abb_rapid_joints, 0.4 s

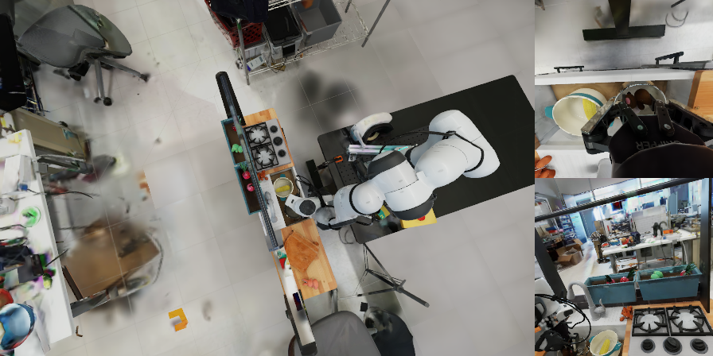R joints 15 63 -6 -108 15 169 -4, 535 60 78, -3 -4 -100, -2 100 -4, 51. Camera 721 45 1360, -4 -15 -99, -96 27 0
MoveAbsJ [14.9,63.1,-5.6,-107.9,15.3,168.9,-4.2], vmax, fine, tool0;
g_MoveTo 50.8;

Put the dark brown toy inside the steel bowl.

MoveAbsJ [12.9,67.8,-3.4,-103.4,15.8,171.1,-4.9], vmax, fine, tool0;
g_MoveTo 11.2;
